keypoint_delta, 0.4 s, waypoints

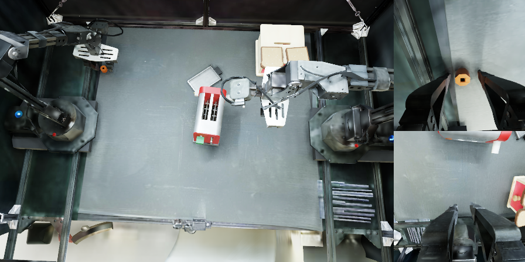R 181 776 268, -9 100 0, 5 0 100, 17. L -353 1023 518, 0 100 1, 99 0 -11, 41. Camera 1035, -1 97 26, 100 1 0

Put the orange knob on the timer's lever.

R500500500500500505500500496 L497501500460500503542500494
